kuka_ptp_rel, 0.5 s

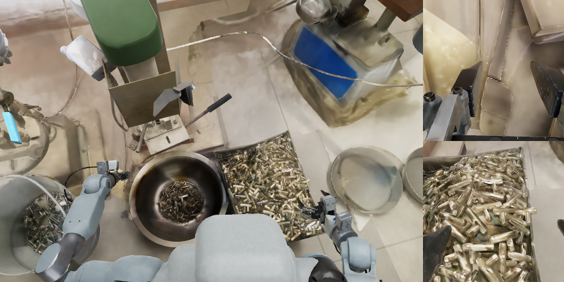R joints -121 69 70 134 28 -28 -29, 303 -335 380, 79 21 -58, 25 -97 -1, 101. L joints 49 -34 7 -69 -69 33 1, 506 463 116, 48 -9 -87, 2 -99 12, 47. Camera 0 46 1542, 42 -1 -91, -3 -100 0

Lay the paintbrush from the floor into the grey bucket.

L: PTP_REL {A1 -8.75, A2 -2.56, A3 11.03, A4 10.19, A5 6.69, A6 -0.77, A7 9.89}
L: GRIP(46.3)
